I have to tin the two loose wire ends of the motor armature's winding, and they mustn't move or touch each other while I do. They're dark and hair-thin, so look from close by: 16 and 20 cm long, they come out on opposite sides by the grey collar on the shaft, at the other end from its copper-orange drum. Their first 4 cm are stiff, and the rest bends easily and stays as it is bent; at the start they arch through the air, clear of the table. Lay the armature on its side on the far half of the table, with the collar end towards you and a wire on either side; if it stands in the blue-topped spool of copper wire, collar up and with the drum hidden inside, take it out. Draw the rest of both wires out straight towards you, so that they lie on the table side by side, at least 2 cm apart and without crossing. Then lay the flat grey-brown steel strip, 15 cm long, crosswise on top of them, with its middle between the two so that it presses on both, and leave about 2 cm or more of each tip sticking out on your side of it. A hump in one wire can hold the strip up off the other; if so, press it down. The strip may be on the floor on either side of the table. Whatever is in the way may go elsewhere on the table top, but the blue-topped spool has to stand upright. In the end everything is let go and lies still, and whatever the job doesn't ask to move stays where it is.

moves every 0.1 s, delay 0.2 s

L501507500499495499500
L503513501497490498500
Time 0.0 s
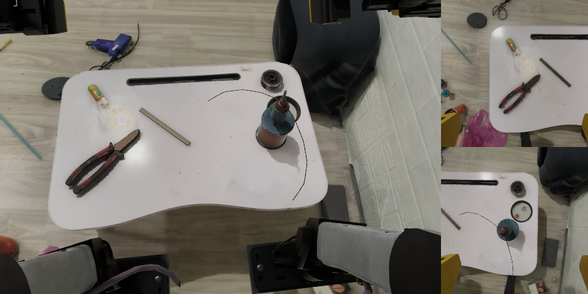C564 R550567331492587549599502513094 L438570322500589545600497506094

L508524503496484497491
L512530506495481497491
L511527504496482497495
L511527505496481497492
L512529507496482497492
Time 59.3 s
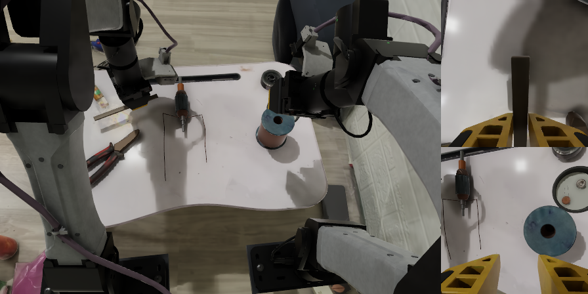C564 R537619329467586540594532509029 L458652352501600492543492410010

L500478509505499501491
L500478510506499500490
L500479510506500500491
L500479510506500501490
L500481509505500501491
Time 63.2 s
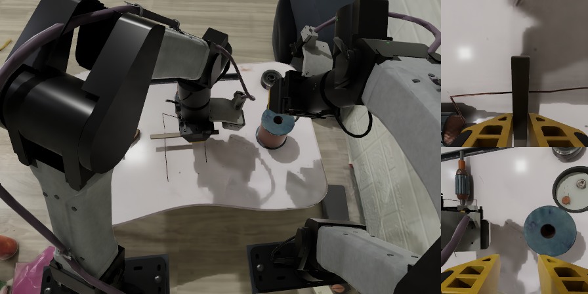C564 R537619329467586540594532509029 L495654332499600497508497400010

L499515483497500501490
L500514477497500501490
L501513473496500501490
L502510474
L502508481
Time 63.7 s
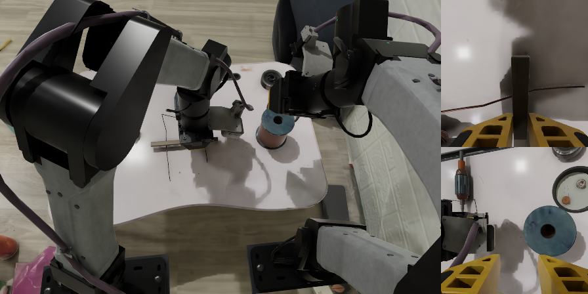C564 R537619329467586540594532509029 L494658329498600495508495400010

L502508486499500500490
L501509490
L501509491
L501505497500500499490
L501501503501499499490
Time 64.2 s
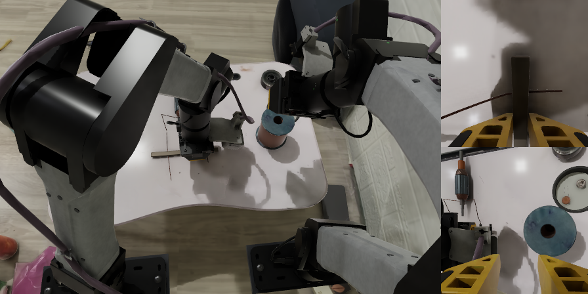C564 R537619329467586540594532509029 L494660325498600495508495400010

L501501502
L502501500
L503501500
L503501500
L503501500
L502501500
L502501500
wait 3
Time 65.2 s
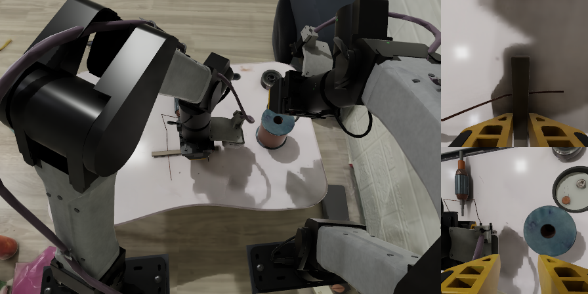C564 R537619329467586540594532509029 L495660325498600496509496400010

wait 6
L500501499500500500528
L500501499500500500528
L499501498499500500520
L499501497
L499501498
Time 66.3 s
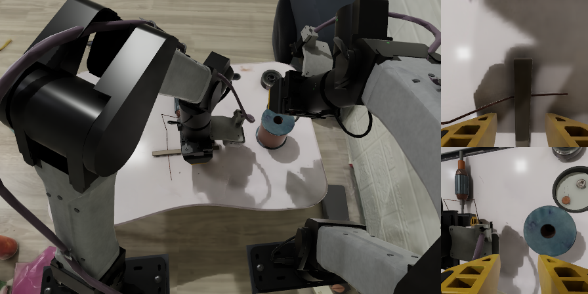C564 R537619329467586540594532509029 L495660326499600497509497400037

L499501498
L499501498
L500494501501500499500
L501487504502500499500
L500478501501501498500
L499470498501502497500
L497459500503504492500
L492453501504505489500
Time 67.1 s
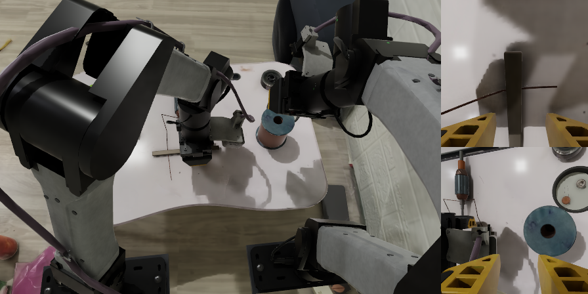C564 R537619329467586540594532509029 L494657324499600494509494401038

L482449500505505484500
L475450496505506482500
L470451493504507480500
L470451492505508480500
L471455491505507481500
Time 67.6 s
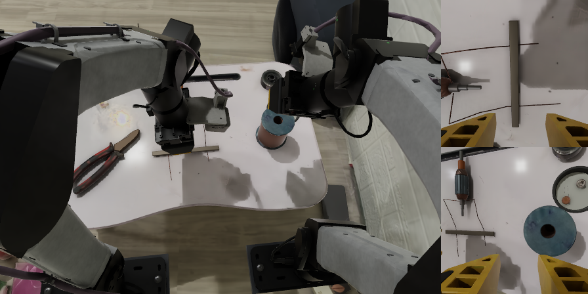C564 R537619329467586540594532509029 L485636323517599498508497400038

L473457493506506483500
L479465497505503487500
L484471503506502491500
L493479507506502495500
L498485508506502497500
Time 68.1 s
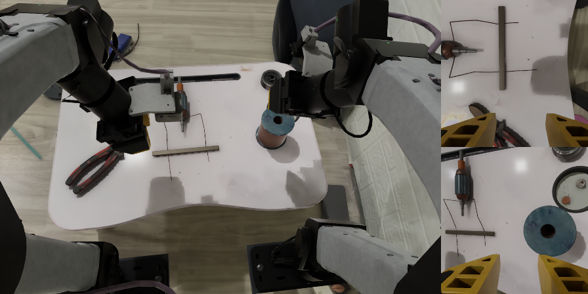C564 R537619329467586540594532509029 L473624317533594497509493401038

L500488509506502498500
L500489508505502499500
L499489508505501499500
L499489508505501499500
L499492506504501499500
